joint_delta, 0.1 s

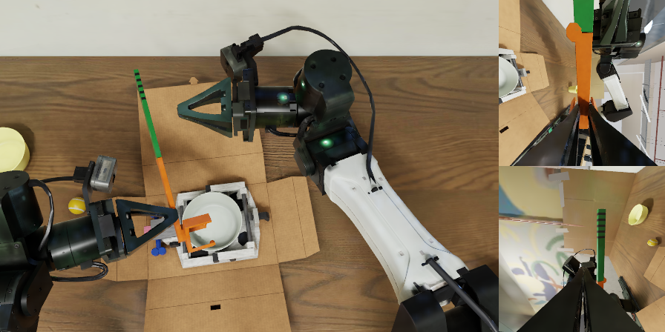R joints 22 115 94 28 -72 90, 417 89 350, -7 100 4, 8 4 -100, 0. L joints 4 67 57 -31 71 -43, 280 112 303, 33 -92 -23, -5 -26 97, 13. Camera 151 3 818, 37 0 -93, 1 -100 0

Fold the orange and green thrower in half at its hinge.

R512506514490514498500 L500500500499500500487
